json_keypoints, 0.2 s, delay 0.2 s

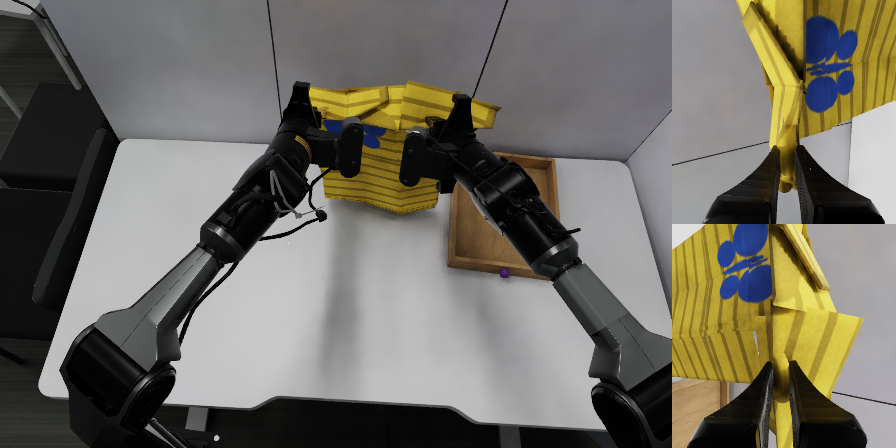R 471 -65 357, 84 29 -46, 48 -2 88, 12. L 465 124 373, 89 -8 -46, -46 4 -89, 12. Camera -50 50 960, 49 3 -87, 7 -100 0
{"right": {"points": [369.9, -100.0, 411.7, 463.3, -64.9, 343.2, 478.5, -65.6, 370.8]}, "left": {"points": [358.9, 133.3, 427.5, 457.9, 124.5, 358.5, 472.4, 123.2, 386.6]}}

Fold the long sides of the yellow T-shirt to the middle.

{"right": {"points": [325.7, -104.9, 385.4, 416.0, -69.9, 313.7, 427.0, -70.0, 330.4]}, "left": {"points": [313.4, 125.3, 398.1, 409.1, 117.5, 325.5, 419.8, 116.9, 342.4]}}
